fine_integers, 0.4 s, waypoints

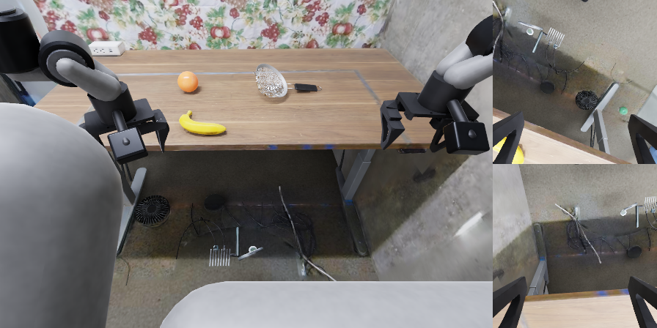R 411 -247 178, 1 0 -100, 8 100 1, 89. L 400 271 165, 0 0 -100, -48 88 0, 89. Base. Camera 64 60 485, 69 1 -72, 0 -100 -1
41127,-24730,17791,1224,31292,81,8884,40002,27092,16526,-7701,30453,-17,8939,0,0,0

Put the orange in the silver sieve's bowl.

41088,-24718,17812,1228,31289,81,8884,40002,27092,16526,-7702,30448,-18,8939,1075,33,17
